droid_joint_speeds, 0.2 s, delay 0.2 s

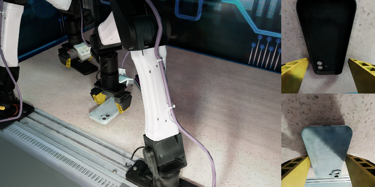R joints 59 114 76 -56 -1 60, 175 -9 15, -6 -3 -100, -1 -100 3, 74. L joints 1 113 75 -52 0 106, 357 310 15, 1 0 -100, -97 26 -1, 92. Camera -371 -460 556, 70 43 -57, 53 -85 1

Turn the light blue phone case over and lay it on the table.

[0.00, -0.01, 0.00, 0.01, 0.00, 0.00, 0.00, 0.00, 0.02, 0.02, -0.02, 0.00, 0.00, 0.00]
